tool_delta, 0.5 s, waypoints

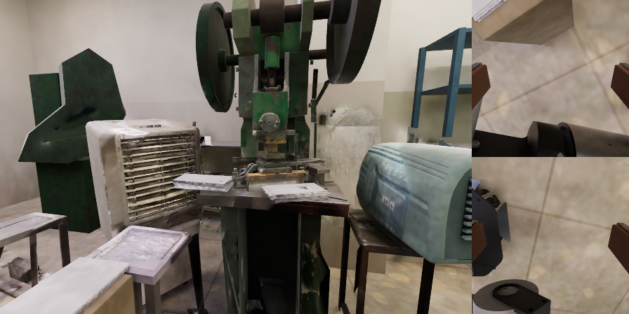R 497 211 186, 1 100 -1, 100 -1 0, 74. L -499 214 268, 1 96 28, 74 18 -65, 74. Base. Head 0 8. Camera 299, 0 14 99, 100 0 0

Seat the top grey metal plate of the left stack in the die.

R500500466500500500500 L507494468 B500500500
